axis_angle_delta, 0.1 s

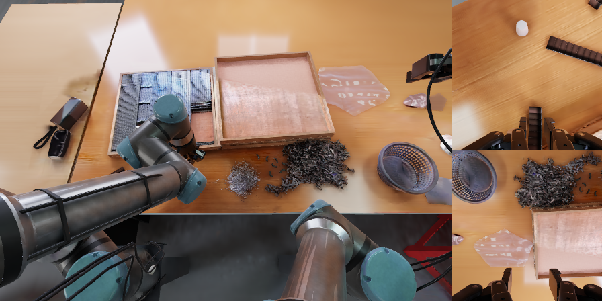R 367 -372 426, 47 -1 -88, 2 100 -1, 48. L 369 160 25, 0 0 -100, 42 91 0, 25. Camera 48 24 787, 42 1 -91, -1 -100 -2

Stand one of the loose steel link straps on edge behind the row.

right gripper: 4.8
left position: -0.1 0.1 -0.5; rotation: 0.53 0.85 -0.06 0.1; gripper: 2.6
